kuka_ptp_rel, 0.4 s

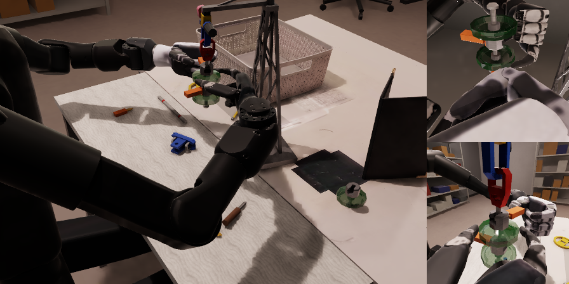R joints -50 -30 29 17 40 15 36, 455 3 230, -49 87 -2, 87 48 -2, 60, tips 6 82 173, 7 159 179, -12 101 122, -23 102 121, -37 101 123. L joints -46 41 -44 2 -59 4 -7, 474 65 237, -24 -87 42, 96 -27 0, 34, tips 29 105 164, 31 162 168, 30 111 106, 50 114 101, 65 118 97. Camera 47 -779 683, 39 72 -58, 88 -48 -1

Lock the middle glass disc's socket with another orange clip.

R: GRIP(45.2)
L: PTP_REL {A1 -0.67, A2 -0.50, A3 -0.33, A4 -1.18, A5 0.21, A6 0.79, A7 1.77}
L: GRIP(33.4)
